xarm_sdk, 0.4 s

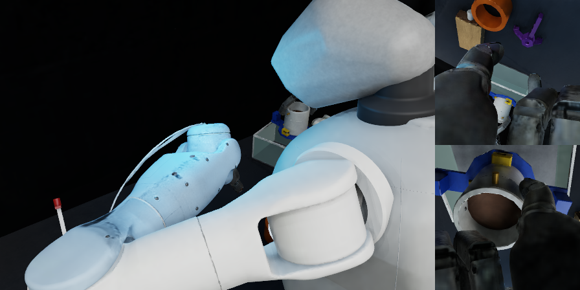R 477 -393 195, 26 -25 -93, -70 -71 0, 73, tips -63 -51 200, -64 -138 201, -27 -76 98, -7 -80 92, 11 -87 83. L 326 47 220, -7 -25 -97, 96 -26 0, 43, tips -52 70 198, -50 122 199, -22 76 100, -3 78 94, 16 85 83. Camera -194 547 797, 63 -56 -55, -66 -75 0
right.set_servo_cartesian([477.3, -392.9, 195.2, -179.8, -21.0, -44.5])
right.set_gripper_position(657)
right.move_thumb(-63.3, -50.6, 200.5)
right.move_index(-63.6, -138.3, 201.1)
right.move_middle(-27.3, -75.6, 98.0)
right.move_ring(-7.1, -79.9, 92.4)
right.move_little(10.7, -87.2, 83.3)
left.set_servo_cartesian([325.6, 46.9, 220.1, 180.0, 15.1, 74.8])
left.set_gripper_position(375)
left.move_thumb(-51.8, 70.4, 198.5)
left.move_index(-50.2, 122.5, 198.8)
left.move_middle(-22.1, 75.8, 99.6)
left.move_ring(-2.7, 77.7, 94.4)
left.move_little(15.8, 84.6, 83.3)

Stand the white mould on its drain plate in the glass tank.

right.set_servo_cartesian([479.2, -392.3, 177.4, -179.8, -21.0, -44.1])
right.set_gripper_position(506)
right.move_thumb(-63.4, -50.2, 200.4)
right.move_index(-63.2, -137.6, 201.2)
right.move_middle(-27.2, -75.5, 98.1)
right.move_little(10.6, -87.3, 83.2)
left.set_servo_cartesian([325.6, 47.1, 220.1, 180.0, 15.1, 74.8])
left.set_gripper_position(396)
left.move_index(-50.1, 122.2, 198.7)
left.move_middle(-22.1, 75.8, 99.7)
left.move_little(15.7, 84.7, 83.2)
